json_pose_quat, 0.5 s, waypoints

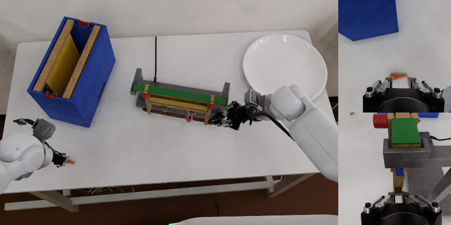R 525 -130 57, 14 61 -78, 98 -22 0, 16. L 405 360 73, 21 -5 -98, -45 -89 -5, 34. Camera 108 26 1081, 40 -1 -91, -2 -100 0
{"right": {"position": [0.525, -0.130, 0.057], "rotation": [0.205, -0.737, -0.590, -0.259], "gripper": 0.016}, "left": {"position": [0.405, 0.360, 0.073], "rotation": [0.001, -0.966, 0.233, -0.110], "gripper": 0.034}}

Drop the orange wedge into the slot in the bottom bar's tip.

{"right": {"rotation": [0.204, -0.737, -0.589, -0.260], "gripper": 0.000}, "left": {"position": [0.413, 0.376, 0.072], "rotation": [-0.072, -0.862, 0.491, -0.102]}}
